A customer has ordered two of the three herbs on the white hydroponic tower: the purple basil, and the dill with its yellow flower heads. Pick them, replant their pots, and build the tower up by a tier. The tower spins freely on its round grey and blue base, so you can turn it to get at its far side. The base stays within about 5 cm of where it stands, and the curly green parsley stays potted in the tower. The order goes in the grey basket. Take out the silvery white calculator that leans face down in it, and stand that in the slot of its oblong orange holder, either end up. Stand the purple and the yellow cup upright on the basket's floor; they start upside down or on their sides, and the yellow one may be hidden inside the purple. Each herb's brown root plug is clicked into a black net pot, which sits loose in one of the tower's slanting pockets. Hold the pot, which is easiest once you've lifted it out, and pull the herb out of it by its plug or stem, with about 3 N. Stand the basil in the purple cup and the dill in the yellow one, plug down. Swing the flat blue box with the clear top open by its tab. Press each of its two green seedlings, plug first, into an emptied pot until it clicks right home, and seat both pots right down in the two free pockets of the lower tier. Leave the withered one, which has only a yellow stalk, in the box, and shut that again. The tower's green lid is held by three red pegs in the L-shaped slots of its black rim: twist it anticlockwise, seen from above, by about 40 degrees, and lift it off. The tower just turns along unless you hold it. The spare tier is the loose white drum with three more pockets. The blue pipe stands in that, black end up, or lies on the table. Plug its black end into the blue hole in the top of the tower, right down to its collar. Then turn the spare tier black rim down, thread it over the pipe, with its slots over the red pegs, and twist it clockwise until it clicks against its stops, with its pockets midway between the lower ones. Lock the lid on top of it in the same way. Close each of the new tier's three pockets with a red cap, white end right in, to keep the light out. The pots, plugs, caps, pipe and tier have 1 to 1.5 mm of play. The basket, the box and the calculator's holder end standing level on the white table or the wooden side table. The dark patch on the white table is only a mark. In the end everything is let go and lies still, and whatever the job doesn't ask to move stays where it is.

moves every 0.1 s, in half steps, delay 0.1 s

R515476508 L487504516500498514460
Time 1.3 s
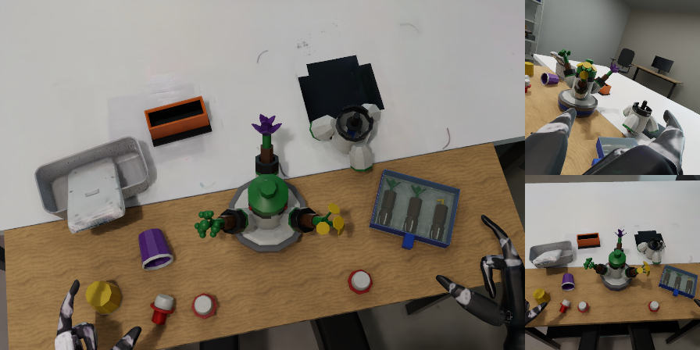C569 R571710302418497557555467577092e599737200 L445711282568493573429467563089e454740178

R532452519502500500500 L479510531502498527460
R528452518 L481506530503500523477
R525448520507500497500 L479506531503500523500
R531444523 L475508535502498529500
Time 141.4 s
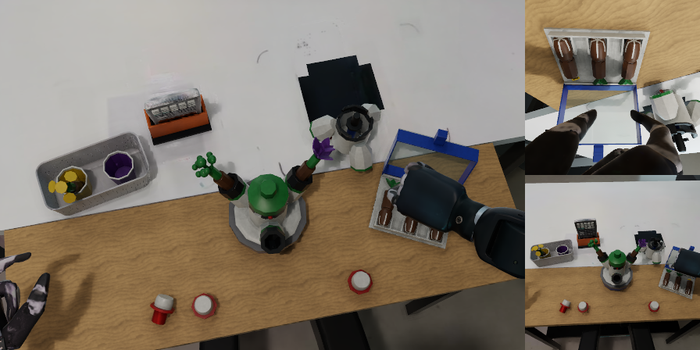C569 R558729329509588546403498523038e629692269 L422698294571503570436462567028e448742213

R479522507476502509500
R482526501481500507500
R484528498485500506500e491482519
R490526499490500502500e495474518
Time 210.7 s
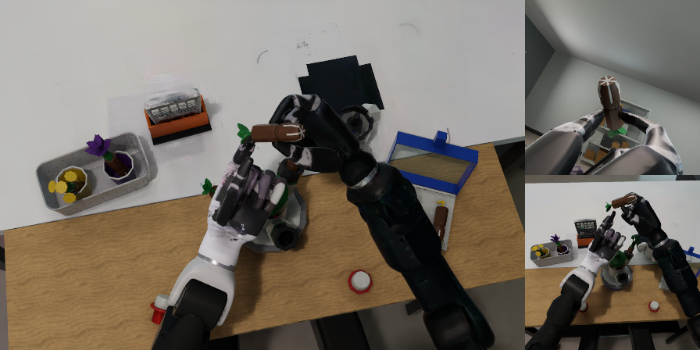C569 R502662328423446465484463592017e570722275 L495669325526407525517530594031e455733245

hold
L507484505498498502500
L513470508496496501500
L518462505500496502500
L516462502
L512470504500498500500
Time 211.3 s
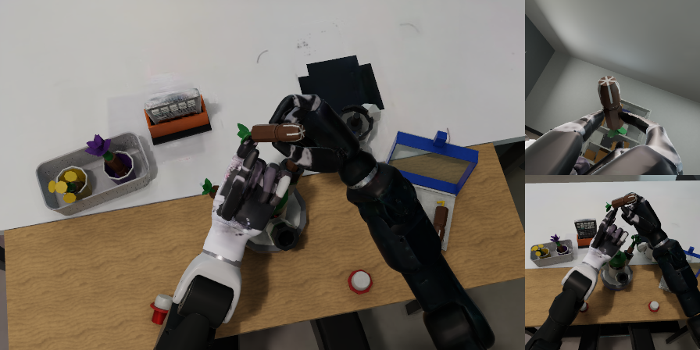C569 R502662328423446465484463592017e570722275 L497664327527408528514533593031e457732248

L509474505
L506484503
L502490500
L500496500500500500467
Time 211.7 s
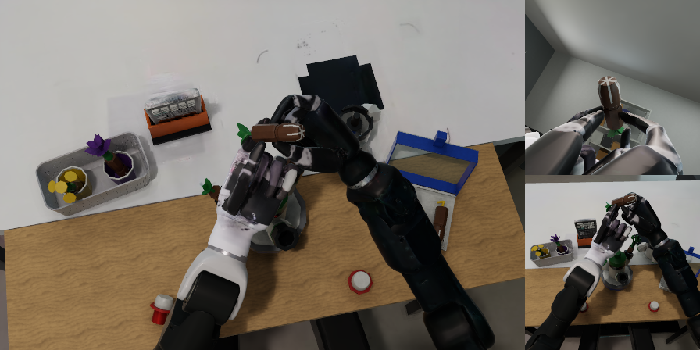C569 R502662328423446465484463592017e570722275 L498661327527408529514533593031e458730251

L500498502500500500466
L500498502500500500483
L500498500500500500483
L500496500500500500483
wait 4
R500500500500500500520
R500500500500500500520
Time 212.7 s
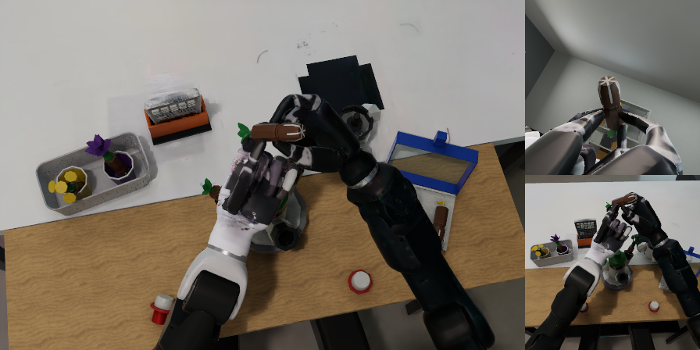C569 R502662328423446465484463592017e570722275 L498661327527408529514533593021e458730251

R500500500500500500515
R500498500500500500505
hold
hold
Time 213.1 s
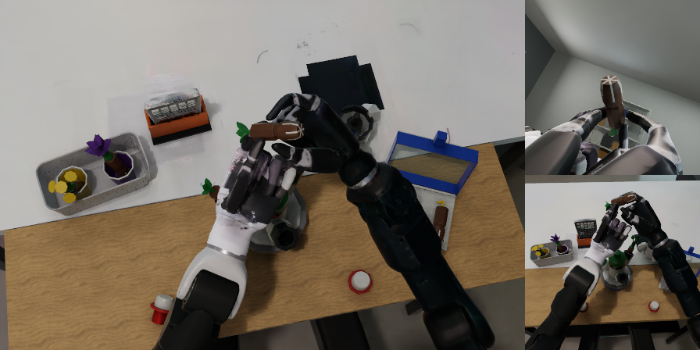C569 R502662328424446464484463591028e571722275 L498661327527408529514533593021e458730251

hold
R521514509
R542526518500502500500
R564538520498508498500
R576542519495514495500
R563536509495512495500
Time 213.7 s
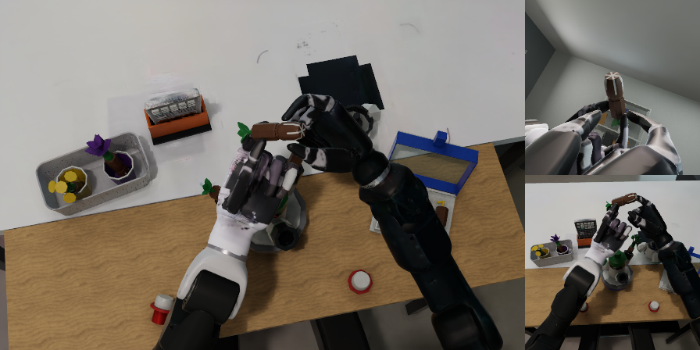C569 R512667330422447468487463592029e577724273 L498661327527408529514533593021e458730251

R564532501495514493500
R570530494495516491500
R578532493493520491500
R580534494491522491500e556526448 L492514485505498509490
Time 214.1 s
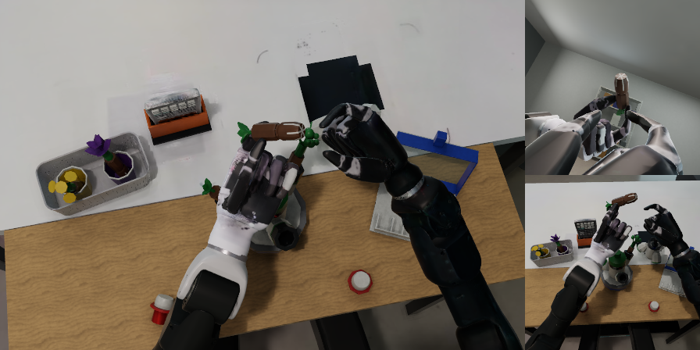C569 R524671329417450477494467594029e586728266 L498661327527408528513532594021e456731250

R578534489492522489500e555524443 L486526470511496520490
R577534487494522489500 L481536463512496526490
R577534487494520489500 L481542467510498526490
R579536487492522489500 L483540467510498526490
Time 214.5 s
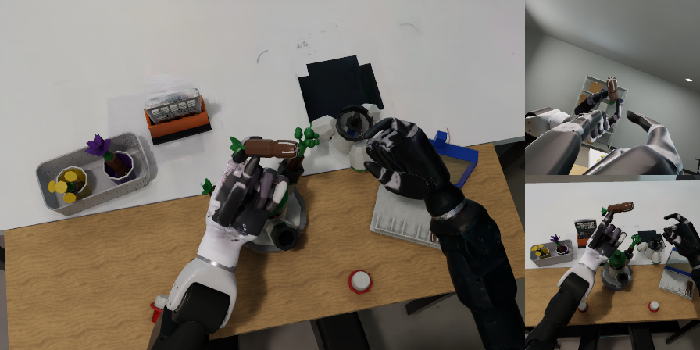C569 R536675326412454488503469595029e595731258 L496665321538410521508526596021e451732245

R579534487491522491500 L483540467510496528490
R579534485491522491500 L487536468510496528490
R579534485492522489500 L486536470510496526490
R577532485492520489500 L488534470510498526490e440490469
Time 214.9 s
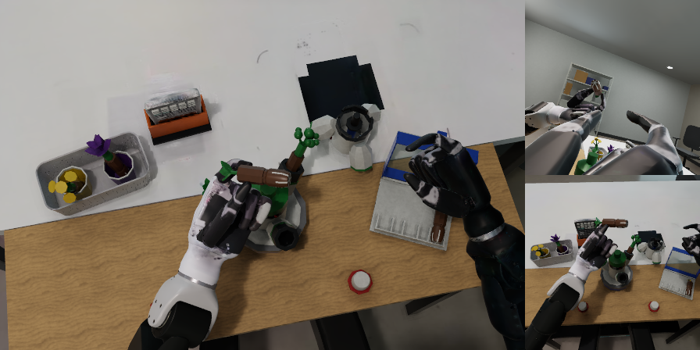C569 R552680324409459504517473595029e605732247 L493671315554417515501518598021e440732238

R577532487492520489500 L490534472510498526490e440488471
R577532487491522491500 L488532472510496528490
R577532485491522491500 L490532474510496526490
R575534483491520491500e554482437 L492530475510498526490
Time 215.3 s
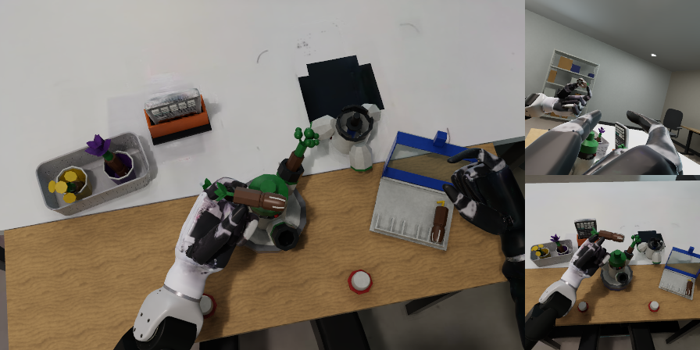C569 R565684321408465518528475593029e614730236 L492677310567426509496509600021e432731233

R577534485492520489500e554478437 L494530475510498526490
R577532485492520489500 L491530476510498526490
R550520489493514493500 L492534473514498530490
R521512495496506497500 L492538471515496535490
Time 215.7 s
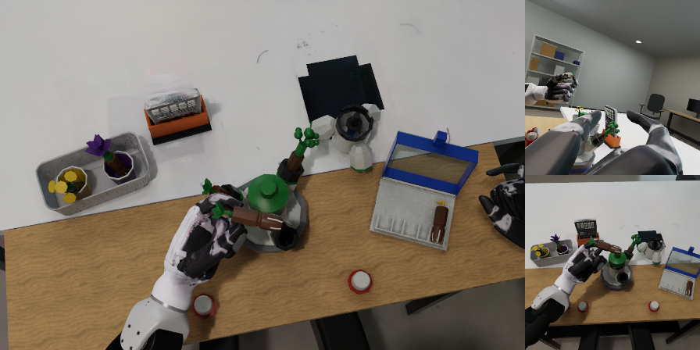C569 R577688319409470529537477590029e619728229 L491682305580440504493498600021e426729228

R505502497 L492540471515494537490
L494538471515496537490
L496534471517496537490
L498532475517496537490
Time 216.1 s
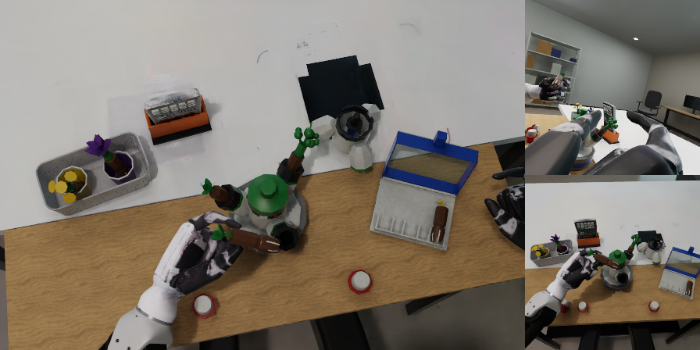C569 R577689319409471529536478590029e620728227 L491689300592461501492484598021e419726224

L501530478517496537490
L503530478517496537490
L505528479517496537490
L507528481515498537490
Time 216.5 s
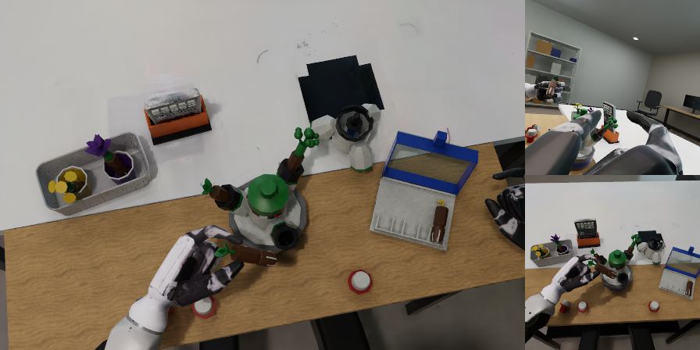C569 R577689319409471530537478590029e620728227 L492694296599485501494469595021e415723222

L508526485515498537490
Re510492499 L508524489517496537490
Re510492501 L512520490519496537490
L513518492519496537490
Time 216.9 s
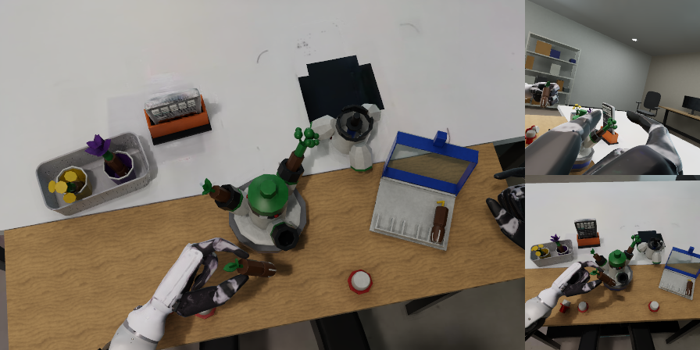C569 R577688319409470530537478590029e621727227 L494700294599510504501457590021e411720222

L517516494517496537490
L517514496517496537490
L520510499519496535490e485468534
L520510501519498535490e486468540
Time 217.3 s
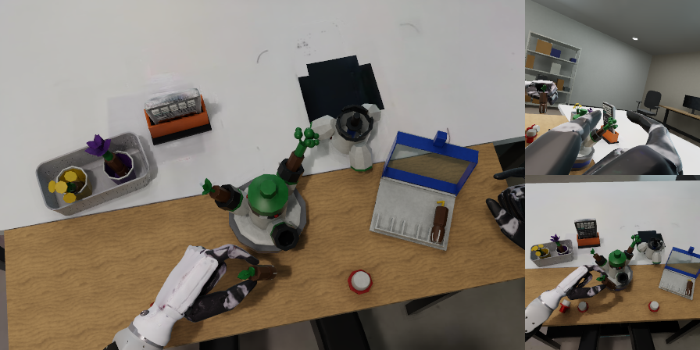C569 R577688319409471530537478590029e622727227 L497703293595531509508449586021e410716226

L524510502519498537490
L523508505519496537490
L525508508523502534490
L519500505513498524490
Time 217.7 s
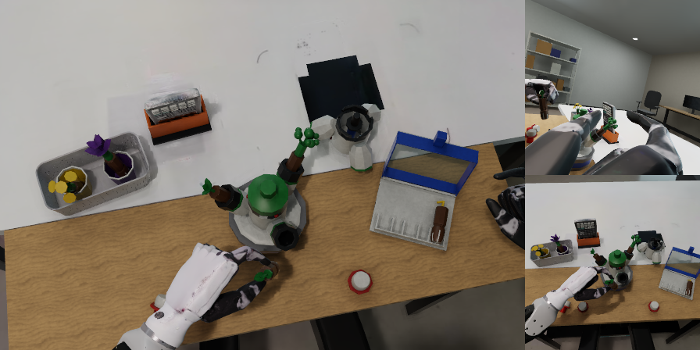C569 R577688319409471530537478590029e622727227 L501706294583554516525440576021e416720230

L521500505508494525490e674668445
L523504509507484521490e667638464
L530506513511486522490
L539498512513494520490
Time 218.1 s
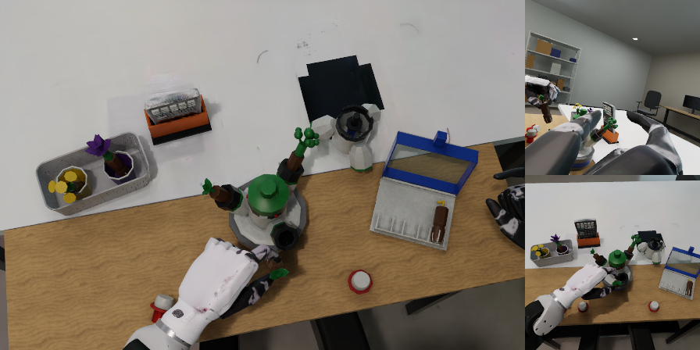C569 R577688319409471530537478590029e622727227 L505708297568568526532440573021e432732230

L534496513513498522490e554512532
L530494513512500518490e551512528
L523492505507502507490
L513500506503500505490
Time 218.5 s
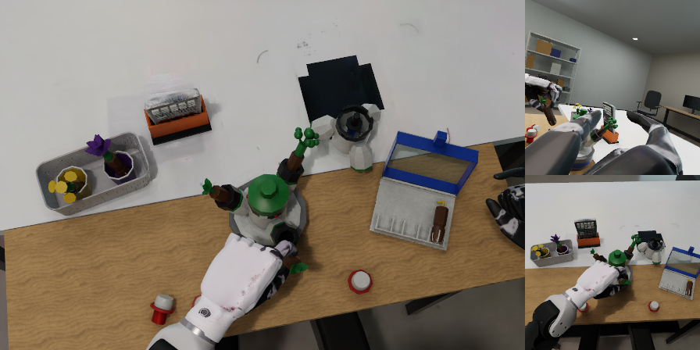C569 R577688319409471530537478590029e622727227 L509708298561573531537439570021e441735233

L507506509503500507490e535514497
L508508511505500509490e543516494
L508506513503498505490
L506510511501498504490
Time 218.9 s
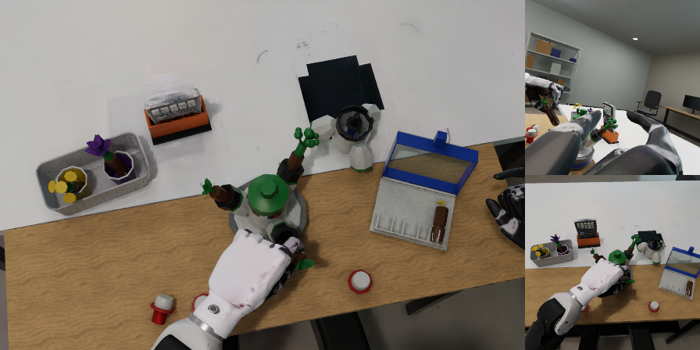C569 R577688319409471530537478590029e622727227 L510709301557575534541439568021e447737233

L505510509501498504490e535512493
L503506505e533512493
hold
hold
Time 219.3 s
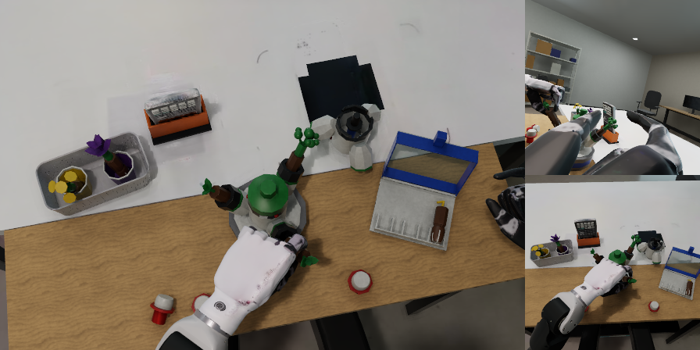C569 R577688319409471530537478590029e622727227 L511710301556576534541439567021e450738233

hold
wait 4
L497510506
L496520514
L491528517
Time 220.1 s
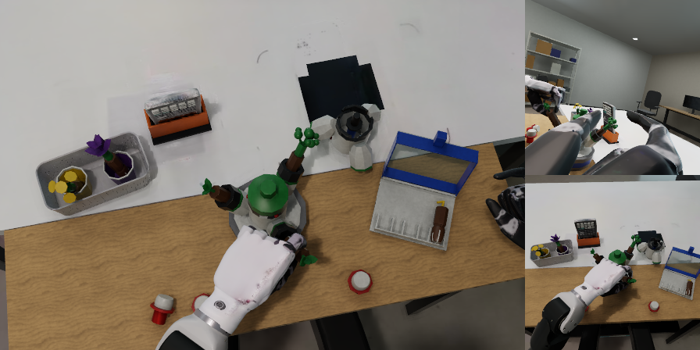C569 R577688319409471530537478590029e622727227 L511712303556576534541439568021e451739231

L489530517e509508481
L487532516e509508481
L491526517
L495520509
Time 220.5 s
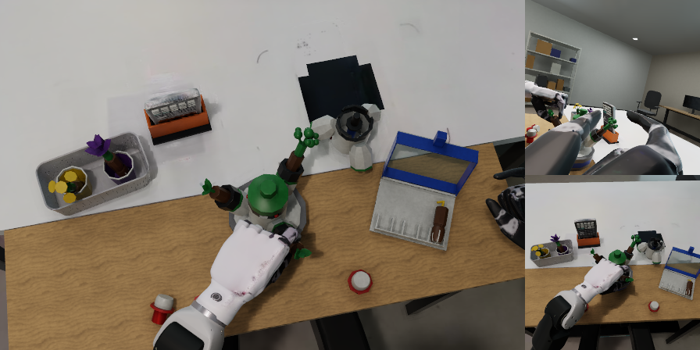C569 R577688319409471530537478590029e622727227 L509717307555576535541439568021e451739230

L497518506
L497516506
L495518507
L495518507
